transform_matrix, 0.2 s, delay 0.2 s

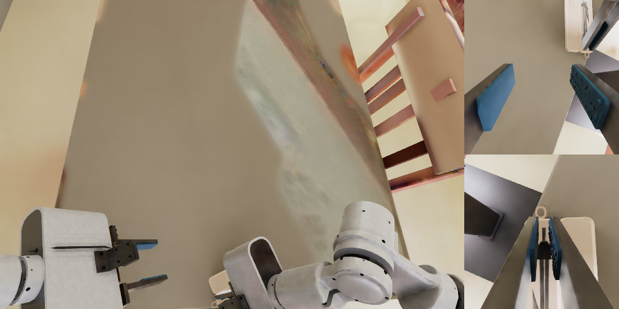R 344 21 21, -19 47 -86, 93 38 0, 9. L 425 139 123, 3 -49 -87, -91 -37 18, 52. Camera 444 18 580, 36 -4 -93, -4 -100 3
right matrix: -0.326 0.926 -0.191 0.344 0.797 0.378 0.470 0.021 0.507 0.001 -0.862 0.021; gripper: 0.009
left matrix: 0.407 -0.913 0.026 0.425 -0.793 -0.367 -0.486 0.139 0.454 0.177 -0.873 0.123; gripper: 0.052

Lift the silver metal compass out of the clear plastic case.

right matrix: -0.326 0.926 -0.192 0.345 0.801 0.378 0.464 0.022 0.502 -0.003 -0.865 0.018
left matrix: 0.408 -0.913 0.025 0.425 -0.792 -0.367 -0.487 0.139 0.454 0.179 -0.873 0.123
